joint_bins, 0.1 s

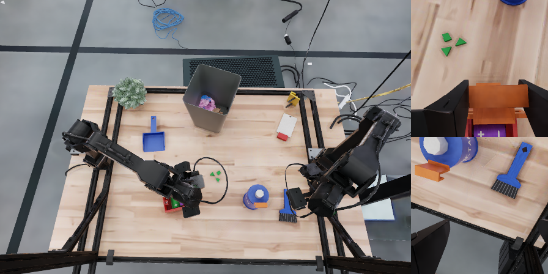R joints 49 78 85 -86 1 121, -181 -289 246, -14 14 -98, 28 -94 -17, 79. L joints -25 102 81 -44 -19 -35, -135 51 141, 12 -48 -87, -97 -24 0, 40. Camera -312 22 1031, 40 0 -92, 2 -100 0

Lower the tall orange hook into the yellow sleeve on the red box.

128 128 128 128 128 128 255 128 128 127 129 128 128 0
